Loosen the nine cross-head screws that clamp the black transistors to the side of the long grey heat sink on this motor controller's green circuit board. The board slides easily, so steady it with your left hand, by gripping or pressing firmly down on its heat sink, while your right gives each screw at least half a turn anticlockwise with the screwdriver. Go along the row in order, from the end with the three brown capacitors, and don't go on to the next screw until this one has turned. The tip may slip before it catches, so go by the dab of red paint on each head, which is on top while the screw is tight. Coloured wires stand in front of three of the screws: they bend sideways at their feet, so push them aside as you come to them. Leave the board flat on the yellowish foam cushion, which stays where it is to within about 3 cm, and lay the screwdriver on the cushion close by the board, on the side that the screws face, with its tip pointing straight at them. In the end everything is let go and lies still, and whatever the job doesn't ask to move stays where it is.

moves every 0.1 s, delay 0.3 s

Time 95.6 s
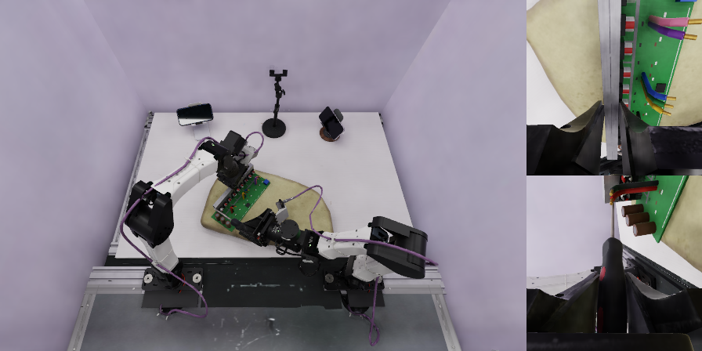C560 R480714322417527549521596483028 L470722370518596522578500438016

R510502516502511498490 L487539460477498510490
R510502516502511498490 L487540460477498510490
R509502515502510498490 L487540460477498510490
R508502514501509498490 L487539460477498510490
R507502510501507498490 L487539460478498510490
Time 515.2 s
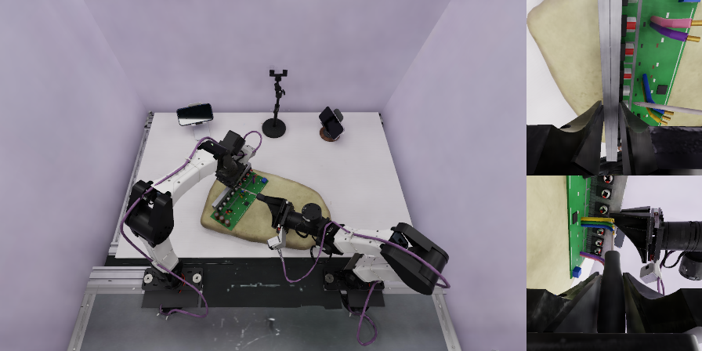C560 R503711348412524540474403502024 L468722371515596523580502441017

R505516493450511526490 L493539456476502508490
R505516493449512527490 L493539456476502508490
R505516494447512527490 L493539456476502508490
R506516494447513528490 L493539456476502508490
R506516494447513528490 L493539455476502508490
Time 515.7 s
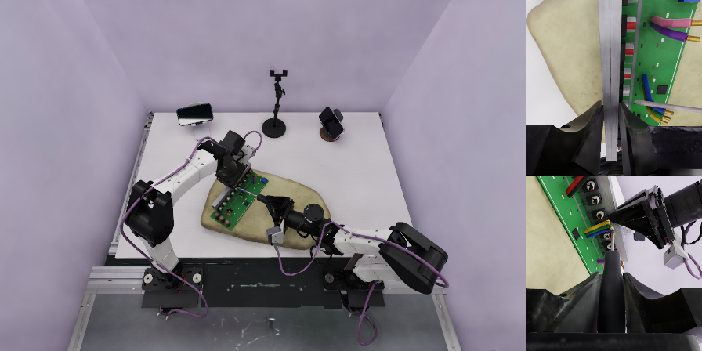C560 R503712348411517542505411545024 L468722371515596523580502441017

R504516492458510521490 L493539455476502508490
R502516489470506514490 L493539456476502508490
R501517486479504508490 L493539456476502508490
R500517486484503504490 L493539456476502508490
R498517483487501502490 L493539455476502508490
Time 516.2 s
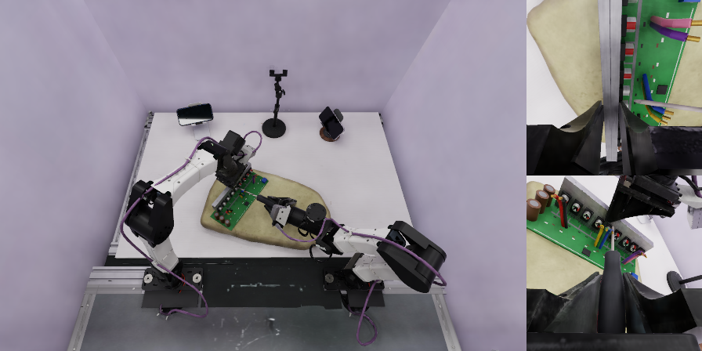C560 R503713348413510548537448577024 L468722371515596523580502441017

R498517483488500502490 L493539456476502508490
R497517482489499501490 L493539456476502508490
R496517480489499501490 L493539456476502508490
R496517479489498501490 L493539455476502508490
R497517481490497501490 L493539455476502508490
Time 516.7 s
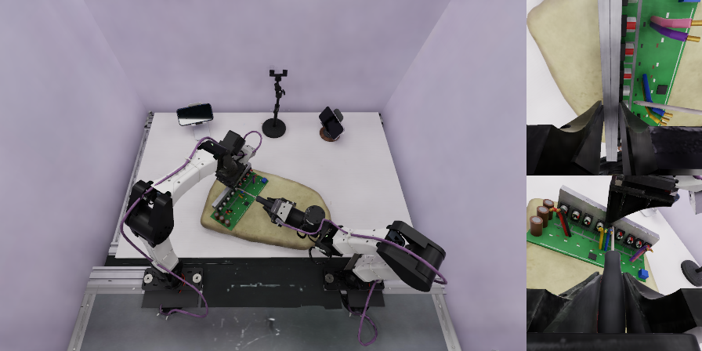C560 R502713346415509552545459580024 L468722371515596523580502441017

R496517480490497501490 L493539456476502508490
R495517479490497501490 L493539456476502508490
R494516477490496501490 L493539456476502508490
R494516476490496501490 L493539456476502508490
R493516476490495501490 L493539456476502508490
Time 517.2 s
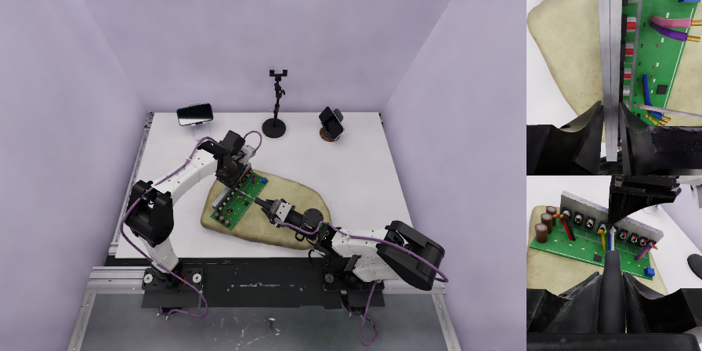C560 R501713344417509555549465580024 L468722371515596523580502441017

R492516475490495501490 L493538456476502508490
R492516475489495502490 L493539455476502508490
R491515474489494502490 L492539455476502508490
R491515473489494502490 L492539455476502508490
R492515475491493501490 L493538456476502508490
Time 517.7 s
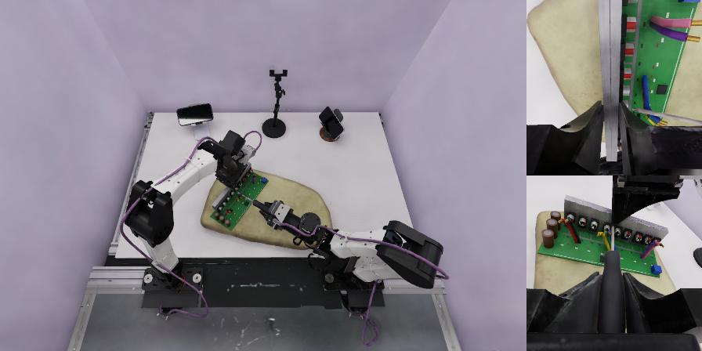C560 R499714342419509557553471580024 L468722371515596523580502441017

R493514477486494505490 L493539456476502508490
R494514480481496509490 L493539456476502508490
R496513483481495509490 L493539455476502508490
R498513485483494507490 L493539456476502508490
R501513487486494505490 L493539456476502508490
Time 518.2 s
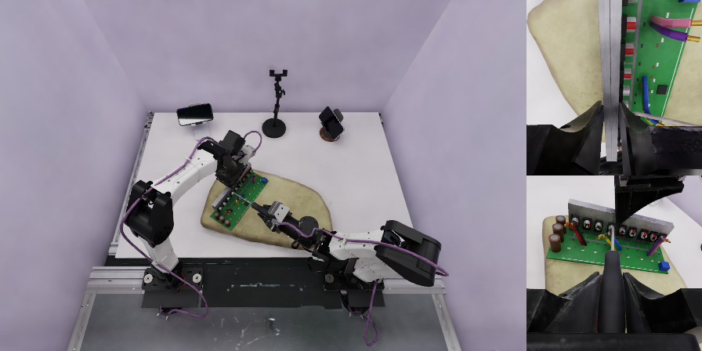C560 R498714340420509560557481580024 L468722371515596523580502441017

R502513489488493503490 L493539456476502508490
R504513491489494503490 L493539456476502508490
R505513492489494502490 L493539456476502508490
R505513493489494502490 L493539456476502508490
R506513494490495502490 L493539456476502508490
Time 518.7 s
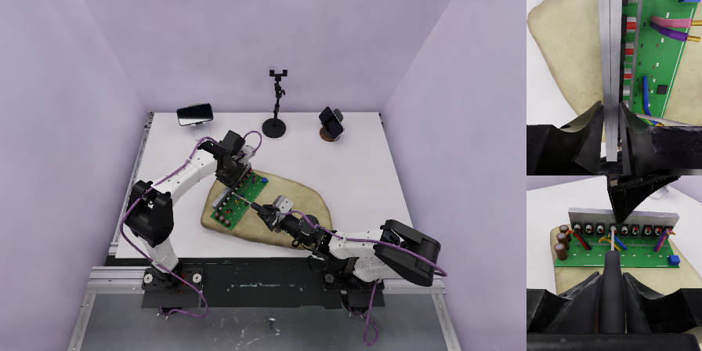C560 R498714340420508560560496580024 L468722371515596523580502441017

R507513494491496501490 L493539455476502508490
R508513496491497501490 L492539455476502508490
R509513497491498501490 L492539455476502508490
R510512499491499501490 L493539456476502508490
R511513499490499501490 L493539456476502508490
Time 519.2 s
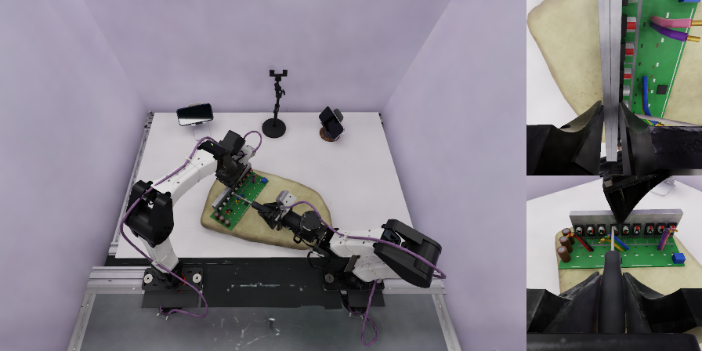C560 R499715342418509557558505582024 L468722371515596523580502441017

R510512499490499501490 L493539456476502508490
R511512499490499501490 L493539456476502508490
R510512498490499501490 L493539456476502508490
R510512499490499501490 L493539456476502508490
R509513498491499501490 L493539456476502508490
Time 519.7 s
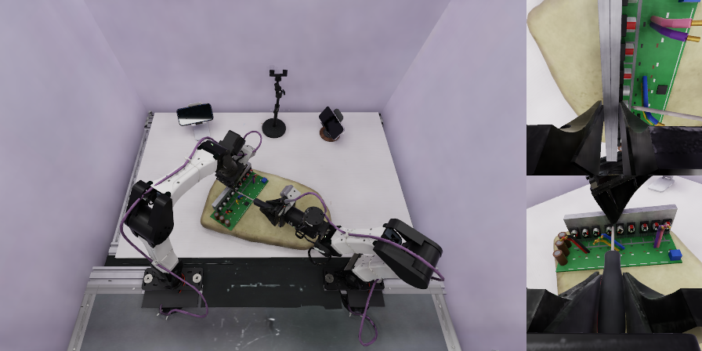C560 R501715345419509558559513580024 L468722371515596523580502441017

R507513496481502507490 L493539456476502508490
R506513494472504513490 L493539456476502508490
R505514493463507519490 L492539456476502508490
R506515495459509521490 L492539455476502508490
R506516495456510522490 L493539455476502508490
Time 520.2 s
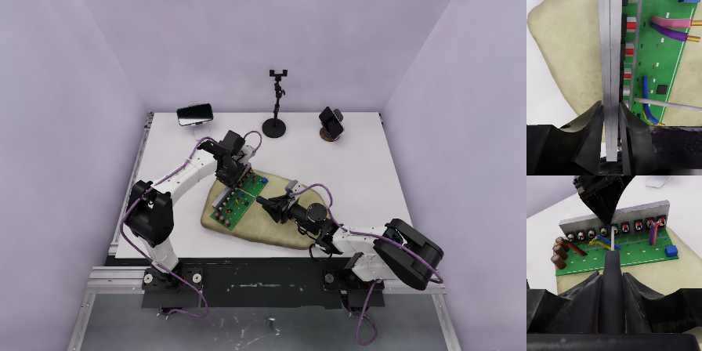C560 R502714346420509559559527576024 L468722371515596523580502441017

R507517496455511523490 L493538456476502508490
R506517499460511519490 L493539456476502508490
R505517502465510516490 L493539456476502508490
R504518503473508510490 L492539455476502508490
R503518505481506505490 L493539456476502508490
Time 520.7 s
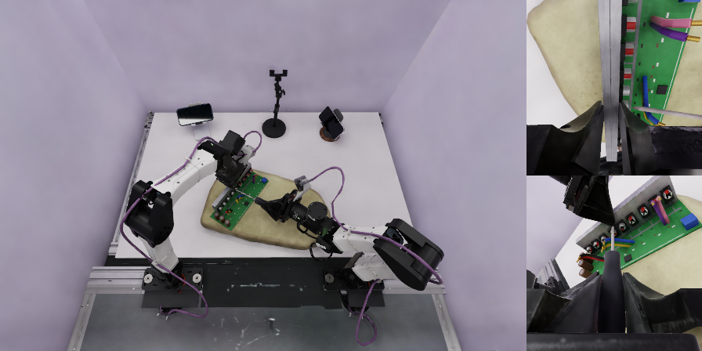C560 R502714345422512562550571550024 L468722371515596523580502441017

R501515505488504502490 L493539456476502508490
R499512506492502500490 L493539456476502508490
R498510506495502500490 L493539455476502508490
R498507506496502500490 L492539456476502508490
R497506504497501500490 L493539456476502508490
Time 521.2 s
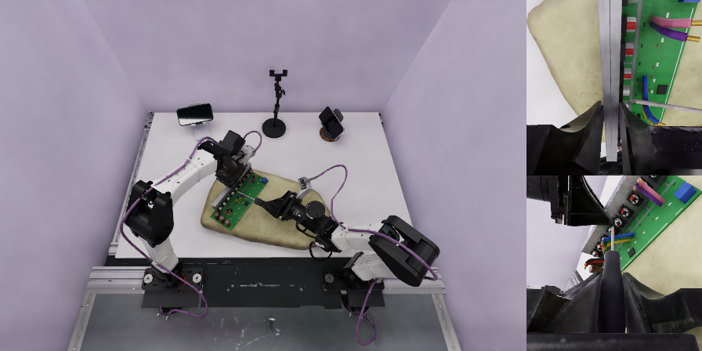C560 R501717346425518563546583531024 L468722371515596523580501441017

R497505505 L493539456476502508490
R496504505 L493539456476502508490
R496504505 L493539456476502508490
R500500500500500500490 L493539455476502508490
L493539455476502508490
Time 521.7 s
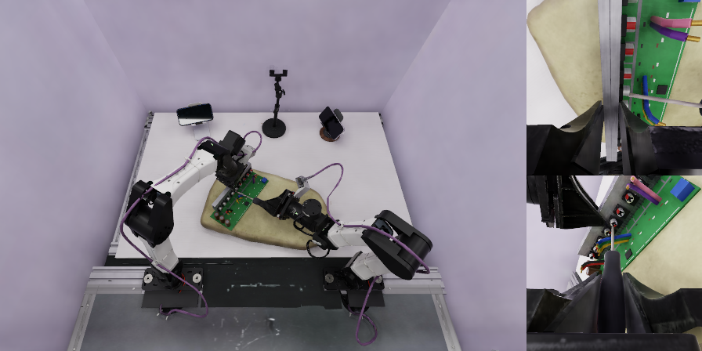C560 R499719347425519563546584529024 L468722371515596523581502441017

R501500500 L493539455476502508490
R501500499 L493539456476502508490
R502500498 L493539456476502508490
R503500498 L493538456476502508490
R504500497 L493539455476502508490
R504500497 L493539455476502508490
R505499494500501500490 L493539455476502508490
R506499492501502500490 L493539456476502508490
R507499491 L493539456476502508490
R511499491502503499490 L493539456476502508490
R512499491503502498490 L493539456476502508490
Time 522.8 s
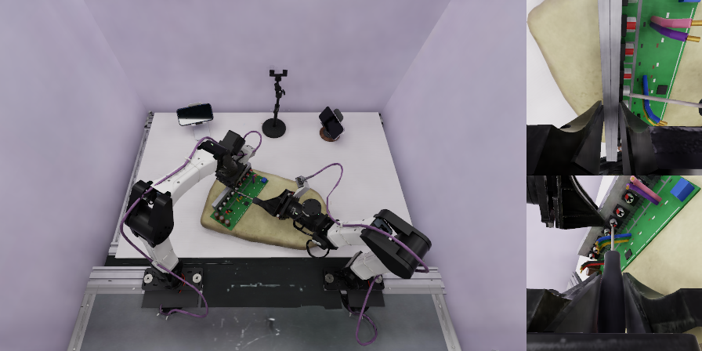C560 R499718347425519563546584529024 L468722371515596523581502441017

R513501491503502497490 L493539456476502508490
R513507490505499493490 L493539455476502508490
R513513488507497489490 L493539455476502508490
R512516487506497488490 L493539455476502508490
R512516490508496486490 L493539456476502508490
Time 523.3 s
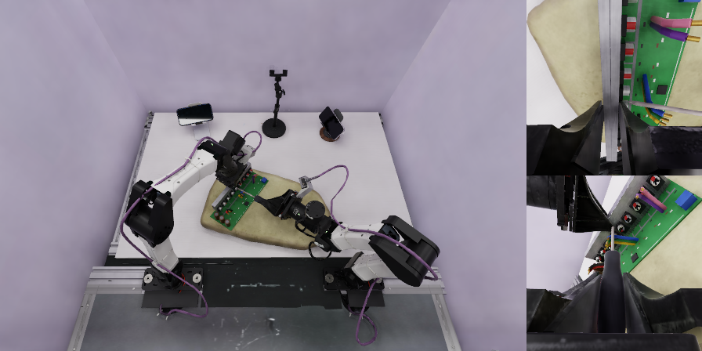C560 R501714346426513566544583533024 L468722371515596523581502441017

R512515494509495485490 L493539456476502508490
R512516496510495484490 L493539456476502508490
R509517494518492480490 L493539456476502508490
R507516493525490476490 L493539456476502508490
R504514491531488472490 L493539455476502508490
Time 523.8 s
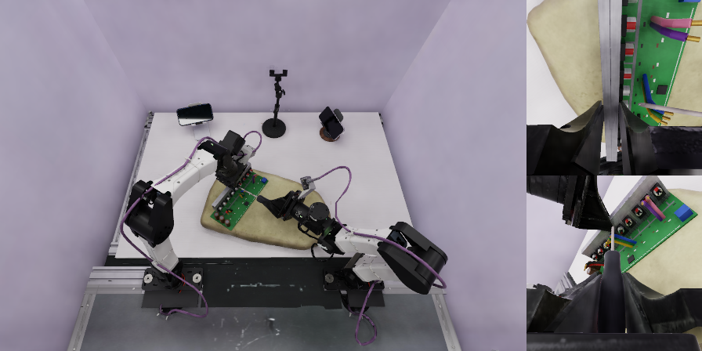C560 R504713346425512566551573545024 L468722371515596523581502441017

R504512492535487471490 L493539455476502508490
R502511490528489477490 L493539455476502508490
R500509488520492483490 L493539456476502508490
R498508485512494489490 L493539456476502508490
R497508483508495492490 L493539456476502508490
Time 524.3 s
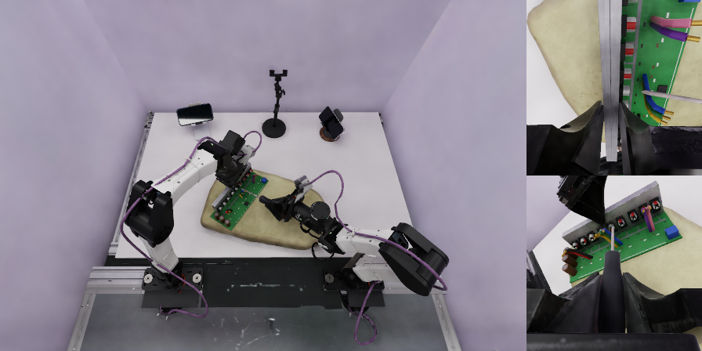C560 R505715347422512562561539569024 L468722371515596523581502441017

R498508485506496494490 L493539456476502508490
R498508484505496494490 L493539456476502508490
R497508482504496495490 L493539455476502508490
R496508481503496495490 L493539455476502508490
R496509480503495495490 L493539455476502508490
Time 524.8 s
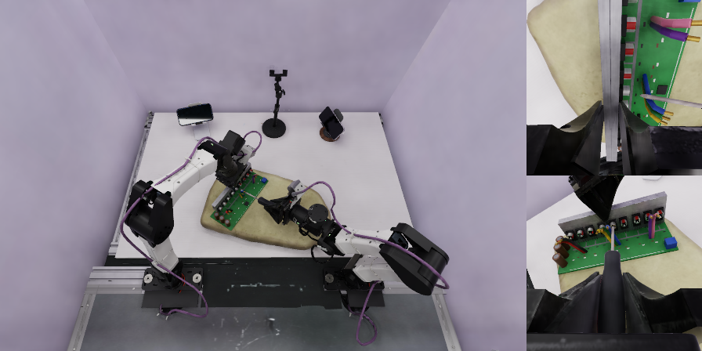C560 R504715345421511561561524575024 L468722371515596523581501441017

R496509480502495496490 L493539456476502508490
R496509480502494496490 L493539456476502508490
R495509478502493496490 L493539456476502508490
R494509477502493496490 L493539456476502508490
R493509476502492496490 L493539456476502508490
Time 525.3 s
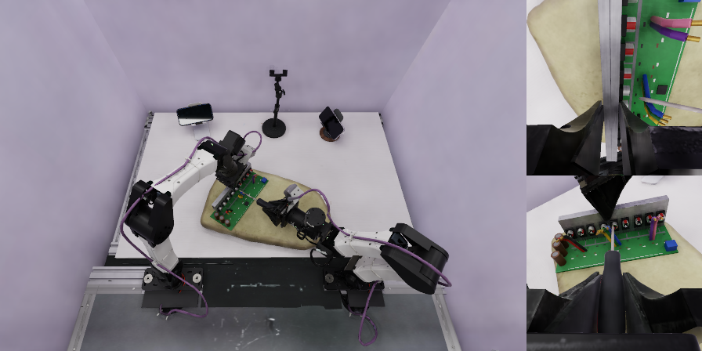C560 R503715344423511562563517576024 L468722371515596523581501441017

R493509475502492496490 L493539456476502508490
R492509475502491496490 L493539455476502508490
R491509474502491496490 L493539455476502508490
R491509473502490496490 L493539455476502508490
R490509472502490496490 L493539456476502508490
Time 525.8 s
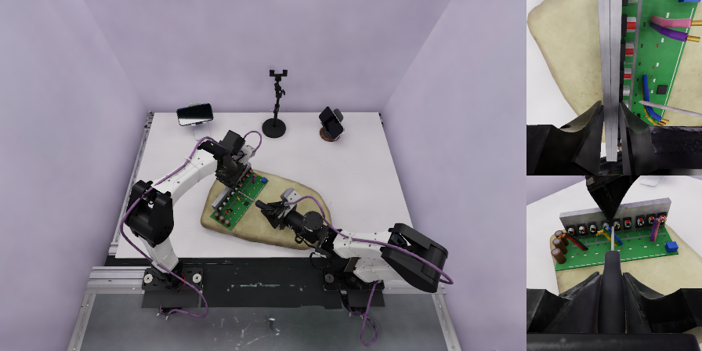C560 R501715342423511563564510576024 L468722371515596523581501441017

R491509474502489496490 L493539456476502508490
R492509476499490498490 L493539456476502508490
R493510478496491500490 L493539456476502508490
R496510482494492501490 L493538456476502508490
R498511485493492501490 L493538456476502508490
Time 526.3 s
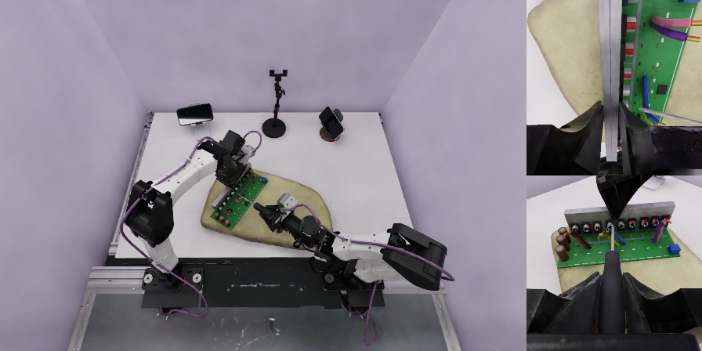C560 R500714339423510563564505577024 L468722371515596523581501441017

R500511488491493502490 L493539455476502508490
R502511491491493502490 L493539455476502508490
R503511492491493502490 L493539455476502508490
R504511492491493502490 L493539456476502508490
R505511493491494502490 L493539456476502508490
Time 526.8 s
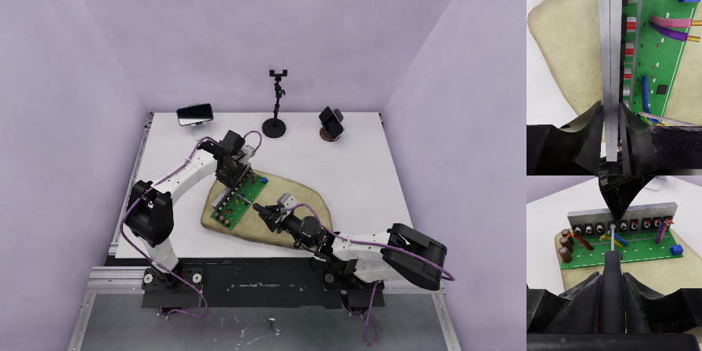C560 R500714339423509563563509577024 L468722371515596523581501441017

R506511495491495502490 L493539456476502508490
R507511495492496501490 L493539456476502508490
R508511496492497501490 L493539455476502508490
R509512497492498501490 L493539455476502508490
R510512499491499501490 L493539455476502508490
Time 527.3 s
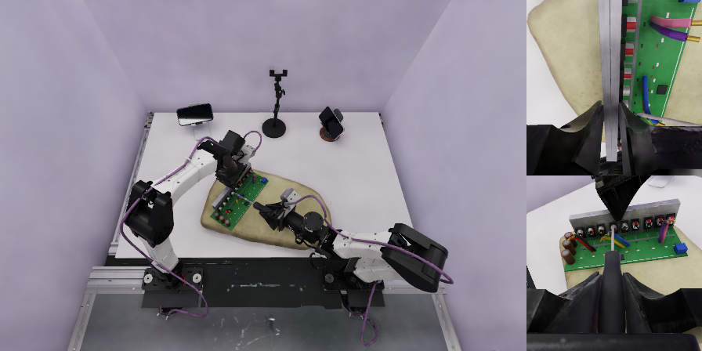C560 R500714341420509560561517578024 L468722371515596523581501441017

R510513500491499501490 L493539456476502508490
R510513499491499501490 L493539456476502508490
R510513499491499501490 L493539456476502508490
R509513499491499501490 L493539456476502508490
R509513499491499501490 L493539456476502508490
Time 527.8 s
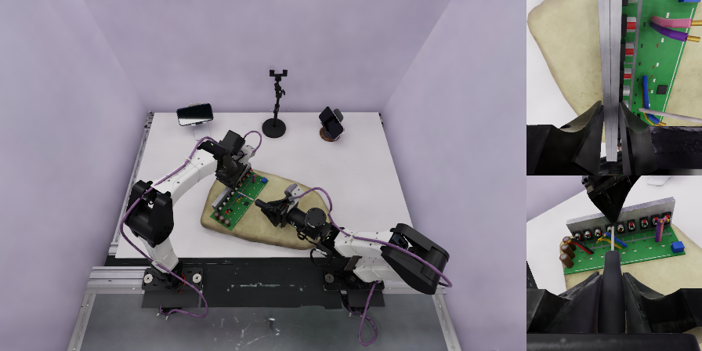C560 R502713343421509560561523576024 L468722371515596523581501441017

R509513498491499501490 L493539456476502508490
R507514496483501506490 L493539455476502508490
R506514495476503511490 L493539456476502508490
R504514493469505515490 L493539456476502508490
R504515493465507517490 L493539456476502508490
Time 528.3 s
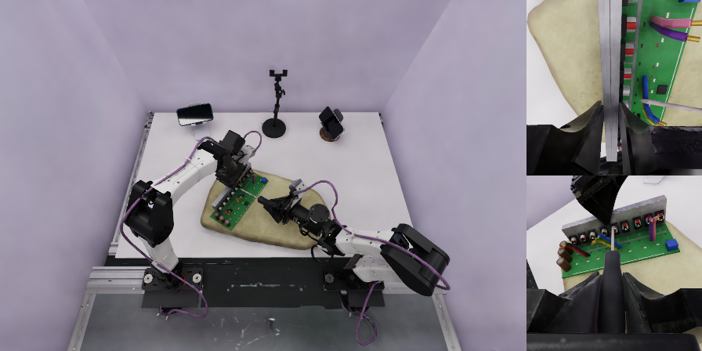C560 R504713346421509561561531573024 L468722371515596523581501441017

R505517494463508518490 L493539455476502508490
R506516495462509519490 L493539455476502508490
R505517497464508518490 L493539456476502508490
R503517500466508516490 L493539456476502508490
R503517500475505510490 L493539456476502508490
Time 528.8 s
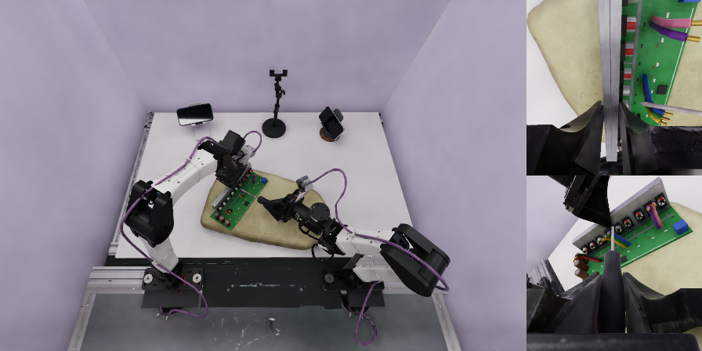C560 R504713345424512564555565553024 L468722371515596523581501441017

R501517500482503505490 L493539455476502508490
R500515501489501501490 L493539456476502508490
R499513501492501500490 L493539456476502508490
R498511502494500499490 L493539456476502508490
R497509501496500499490 L493539455476502508490
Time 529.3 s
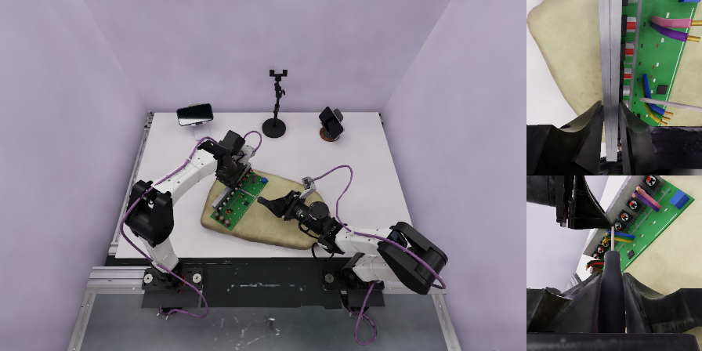C560 R503715346426516566546583531024 L468722371515596523581501441017

R496508502497500499490 L493539455476502508490
R496507501 L493539456476502508490
R496506501 L493539456476502508490
R496505501 L493539456476502508490
R496504502 L493538455476502508490
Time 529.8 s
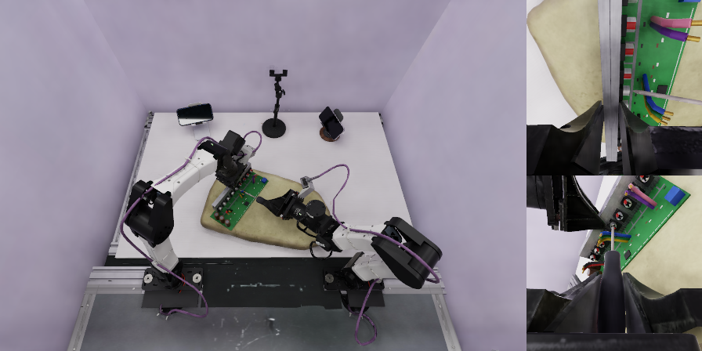C560 R502717347427519566547584528024 L468722371515596523581501441017

R495504502 L493538456476502508490
R495505502 L493539456476502508490
R500500500500500500490 L493539455476502508490
L493539455476502508490
L493539455476502508490
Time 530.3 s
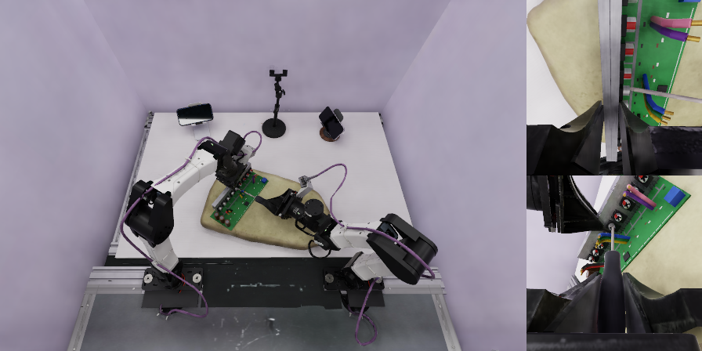C560 R502717348427519566547584528024 L468722371515596523581501441017

L494539455476502508490
R495503494494501504490 L493539455476502508490
R489505491490502507490 L494539456476502508490
R489505490489503507490 L494539456476502508490
R491504490486503510490 L494539455476502508490
R496503490483503511490 L494539454476503508490
R498503489480503513490 L494539454476503508490
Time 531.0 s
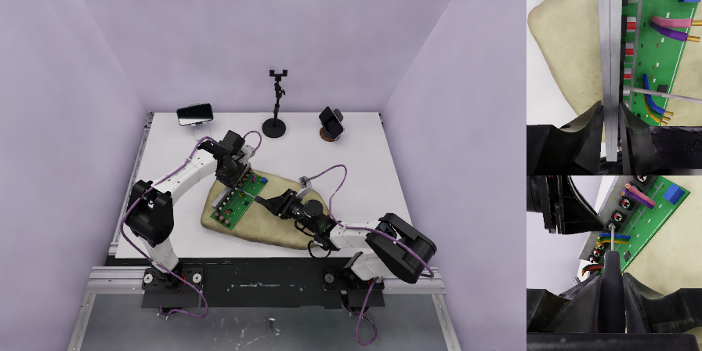C560 R501718347429519567545586523024 L468722371515596523581502441017

R499502488478503514490 L495539455476503508490
R499502488486501509490 L495539455476503508490
R498502489495498503490 L495539455476503508490
R497503490509493493490 L495539454476503508490
R497503491521490486490 L494539454476503508490
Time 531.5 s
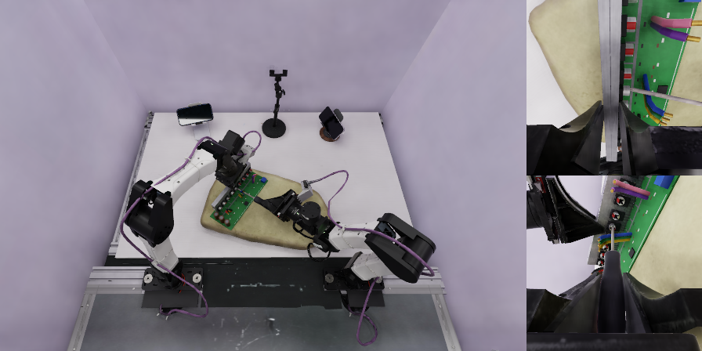C560 R500717347431522569534594504024 L468722371515596523581502441017

R496503492529487480490 L494539455476503508490
R495504493534485476490 L495539455476503508490
R495504493537485475490 L495539455476503508490
R495504494538484474490 L494539455476503508490
R496504494539485473490 L494539454476503508490
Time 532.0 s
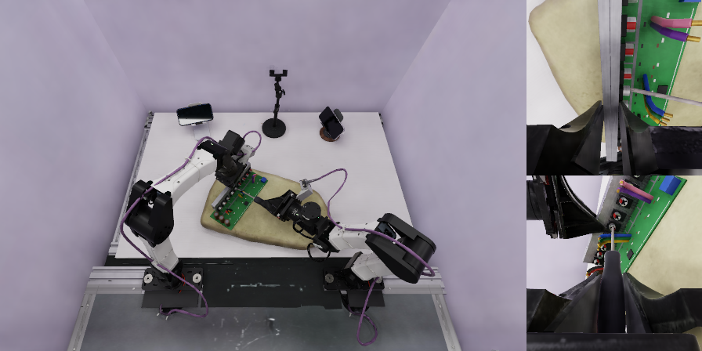C560 R500718347429519568546585524024 L468722371515596523581502441017

R497504493539485473490 L494539454476503508490
R499505492539485473490 L495539455476503508490
R499505492540485473490 L495539455476503508490
R499506493539485472490 L495539455476503508490
R498507493539485472490 L494539454476503508490
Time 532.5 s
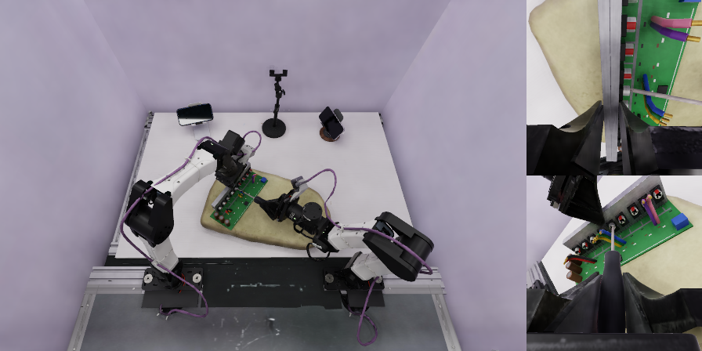C560 R501718348424513564560550562024 L468722371515596523581502441017

R497508494539486471490 L494539454476503508490
R496509495539487470490 L495539455476503508490
R496509496538487470490 L495539455476503508490
R497509497538488470490 L495539455476503508490
R499511500533488475490 L494539454476503508490
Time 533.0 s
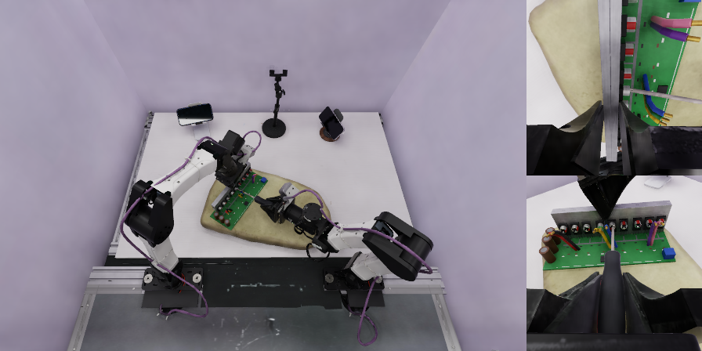C560 R501717348418510557557497582024 L468722371515596523581502441017

R500512502529488480490 L494539454476503508490
R500512502524489483490 L494539454476503508490
R502510500522490484490 L495539455476503508490
R503508498526490481490 L495539455476503508490
R505508497531490477490 L495539455476503508490
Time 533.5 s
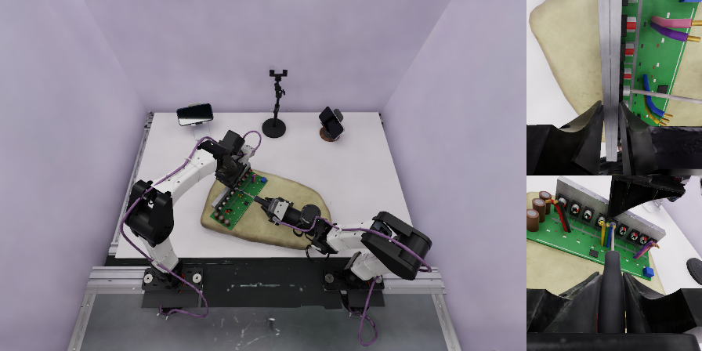C560 R501718349414511550540453579024 L468722371514596523581502441017

R505508498535490475490 L495539454476503508490
R504507499538490474490 L495539454476503508490
R502507499539490474490 L495539454476503508490
R501506500540490474490 L495539454476503508490
R500503501534491476490 L495539454476503508490
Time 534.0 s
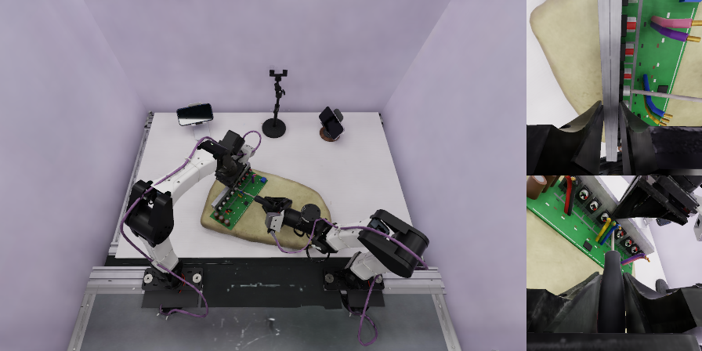C560 R501717349411514544517422560024 L468722371514596523581502441017

R499500502528492477490 L495539455476503508490
R499499501524493480490 L495539455476503508490
R498499501521494482490 L495539455476503508490
R498501502526494480490 L495539454476503508490
R498501503531493477490 L495539454476503508490
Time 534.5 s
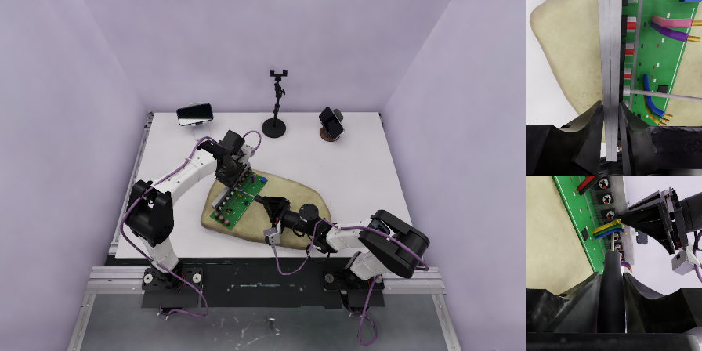C560 R501716350411522540489404527024 L468722371514596523581502441017

R498501503525495482490 L495539454476503508490
R498501503517497487490 L495539454476503508490
R499500503509499492490 L495539454476503508490
R499500503505500495490 L495539455476503508490
R500500500500500500490 L495539455476503508490
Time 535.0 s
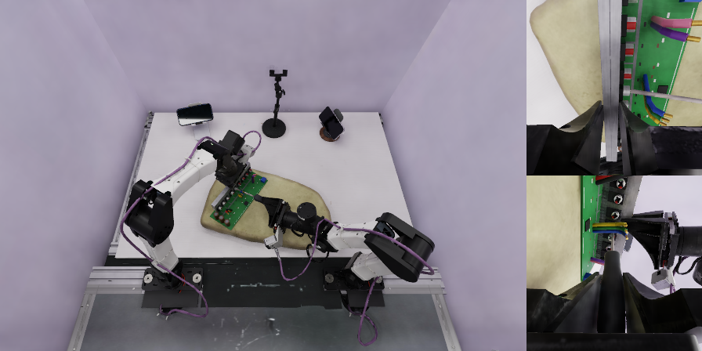C560 R500716349412528539469405498024 L468722371514596523581502441017

R500500500500500500490 L495539455476503508490
L495539454476503508490
L495539454476503508490
L495539454476503508490
L495539454476503508490
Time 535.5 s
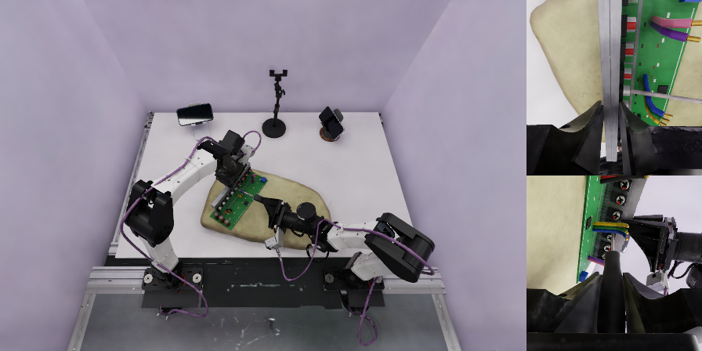C560 R500716349413529539467406495024 L468722371514596523581502441017

L495539454476503508490
L495539454476503508490
L495539455476503508490
L495539455476503508490
L495539454476503508490
L495539454475503508490
R502499498495502502490 L495539454476503508490
R504498496490503505490 L495539454476503508490
R504497496490503505490 L495539453476503508490
R506498494491503504490 L495539454476503508490
R508498493494502503490 L495539455476503508490
R509498493496501502490 L495539455476503508490
R510501492496501502490 L495539455476503508490
R511503491495501502490 L495539454476503508490
R511507490494501501490 L495539454476503508490
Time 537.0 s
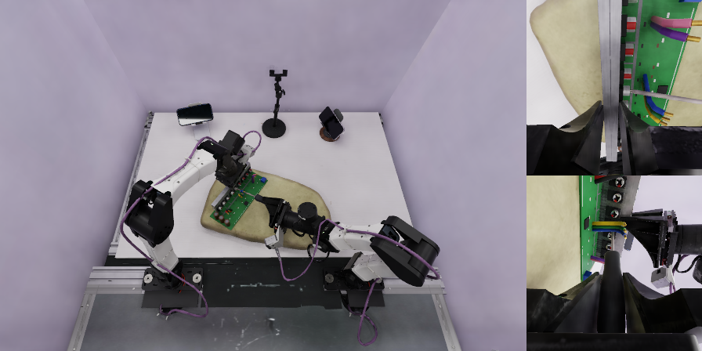C560 R501715349413528539471404505024 L468722371514596523581502441017

R513514490489502502490 L495539454476503508490
R514517489484503504490 L495539454476503508490
R515519490482503505490 L495539454475503508490
R511517491476505510490 L495539455476503508490
R509514493470507514490 L495539454476503508490
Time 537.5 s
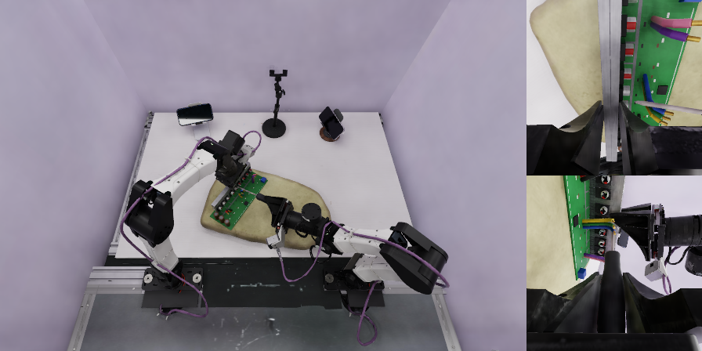C560 R503712348412524540477403508024 L468722371514596523581502441017

R506511493466508518490 L494539454475503508490
R506511494463508520490 L495539454476503508490
R506510494462509521490 L495539454475503508490
R506510495462509522490 L495539453476503508490
R505512494461509522490 L495539454475503508490
